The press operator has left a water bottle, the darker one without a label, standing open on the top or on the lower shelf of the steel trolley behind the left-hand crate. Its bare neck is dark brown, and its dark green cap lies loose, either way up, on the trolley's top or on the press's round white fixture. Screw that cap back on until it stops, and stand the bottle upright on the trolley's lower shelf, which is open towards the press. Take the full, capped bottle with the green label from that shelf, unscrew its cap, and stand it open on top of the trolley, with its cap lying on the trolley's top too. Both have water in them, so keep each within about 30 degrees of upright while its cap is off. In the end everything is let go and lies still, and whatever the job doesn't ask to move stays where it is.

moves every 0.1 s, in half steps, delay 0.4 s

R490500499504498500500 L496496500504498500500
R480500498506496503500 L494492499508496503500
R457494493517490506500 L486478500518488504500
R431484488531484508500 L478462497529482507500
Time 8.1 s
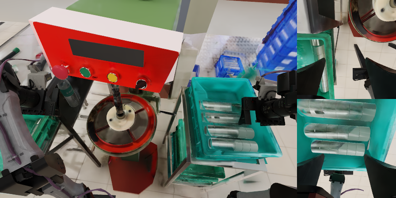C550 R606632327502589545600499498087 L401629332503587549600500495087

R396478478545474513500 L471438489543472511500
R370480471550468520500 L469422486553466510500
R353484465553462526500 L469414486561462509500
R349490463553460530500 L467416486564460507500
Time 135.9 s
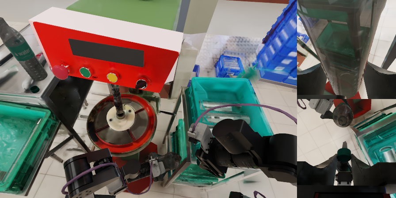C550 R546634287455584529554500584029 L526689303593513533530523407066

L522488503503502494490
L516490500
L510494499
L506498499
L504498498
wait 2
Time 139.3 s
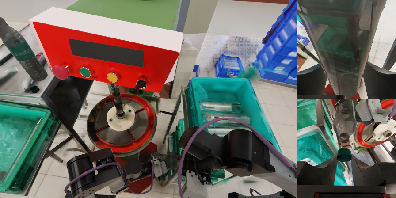C550 R536639294475596515407472525029 L528687303594510533530524407066

R496492500
R496492500
R496492500
R496492500
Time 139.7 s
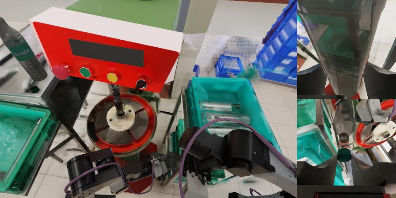C550 R536638294475596515407472523029 L528687303594510533530524407066

R498494500
hold
hold
hold
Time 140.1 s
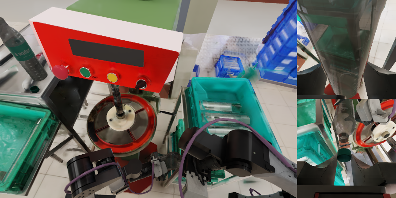C550 R536638294475596516407472522029 L528687303594510533530524407066

R498506500
R498514500
R498526498
R498536498
R500536496
R501530494
R503520494
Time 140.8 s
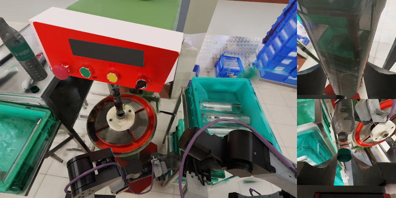C550 R535638294475595516406472521029 L528687303594510533530524407066

R503518492
R503518494
R503518494
R503518494
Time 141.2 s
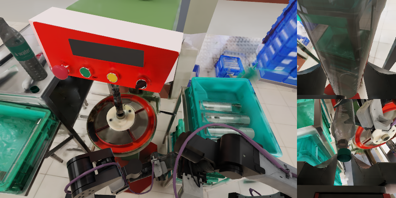C550 R534643294476596516406473520029 L528687303594510533530524407066

R501520492
R501520492
R501516494
R501514494
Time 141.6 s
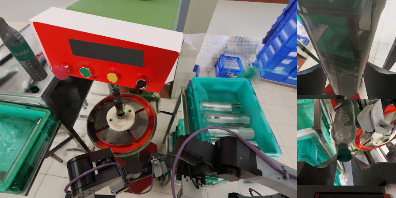C550 R533645293476596516405473519029 L528687303594510533530524407066

R499512494
R499510494
R499510494
R499510494
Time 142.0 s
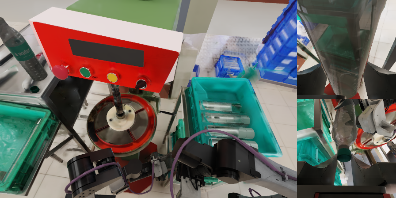C550 R534647293477596518406473519029 L528688303594510533530524407066

R499510494
R499510494
R499510494
R499508492
R499504492
R501500492
R499500492
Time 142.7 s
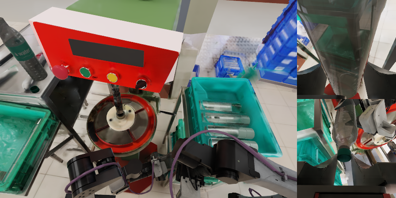C550 R534647293477596518406473520029 L528687303594510533530524408066

R499500492
R499500494
R499500494
R499500494
R499500494
R499500494
R499500494
R496512496
R494522497
R494520497489526505490
R492516497481552508490
R492516499470584513490
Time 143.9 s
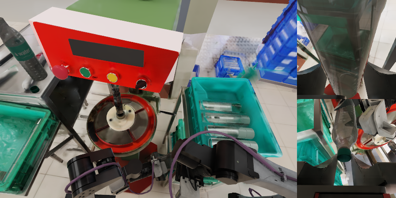C550 R533648293476595518406473520029 L528687303594510533530524408066

R490512499466606518490 L502496500
R490512501461618520490 L502494500
R490512499459624521490 L502494502
R492508499459628523490 L500494502
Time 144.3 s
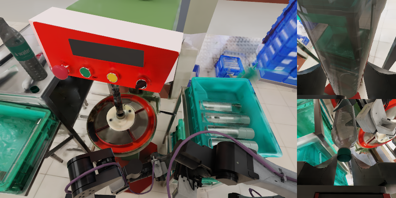C550 R533649293474595519411469534029 L528688303594511533529524407066

R492506499459628523490 L502494500
R494504499459630523490 L502494500
R494502499459630523490 L502496500
R496504500459632523490 L502494502
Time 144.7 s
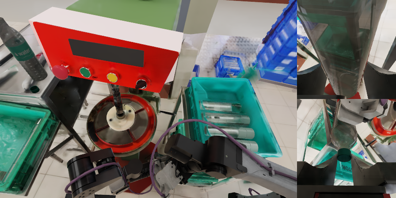C550 R532650293475595519447470579029 L528688303594511532529524407066

R496504500459632523490 L502496502
R496504500461624520490 L502494502
R494504503466616518490 L500494502
R493502505477584511490 L499494506
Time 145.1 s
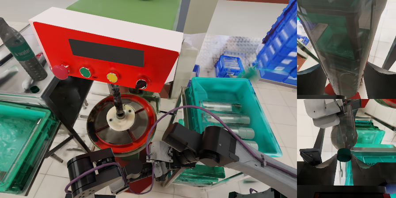C550 R532650294474595518508483598029 L528688303594511532529524407066

R493504507483556508490 L499494508
R493504507489534505490 L499494508
R493504507492524503490 L499494508500494498490
R493504507494520501490 L497494510500494498490
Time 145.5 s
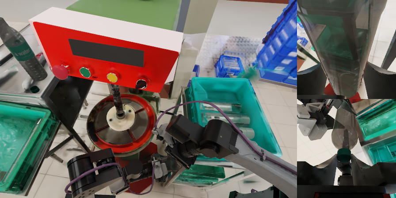C550 R533650293475595517558501581029 L529688302595511530527524407066

R493504507494520501490 L497494510500494498490
R493504507494520501490 L497494510500494498490
R493504507494518501490 L497494510500494498490
R495504507494518501490 L497494510500494498490
